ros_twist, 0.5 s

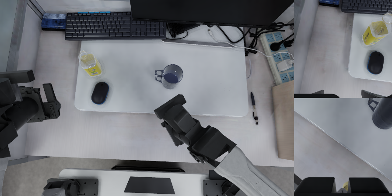R 216 -83 130, 29 28 -92, 56 -82 -7, 0. L 287 333 218, 55 5 -83, 9 -100 0, 74. Camera 200 17 807, 20 0 -98, 1 -100 0

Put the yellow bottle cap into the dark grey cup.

right_twist: {linear: {x: 0.221, y: -0.011, z: 0.105}, angular: {x: 0.21, y: 0.01, z: -0.56}}
right_gripper: {position: 0.000}
left_twist: {linear: {x: 0.000, y: 0.000, z: 0.000}, angular: {x: 0.00, y: 0.00, z: 0.00}}
left_gripper: {position: 0.074}
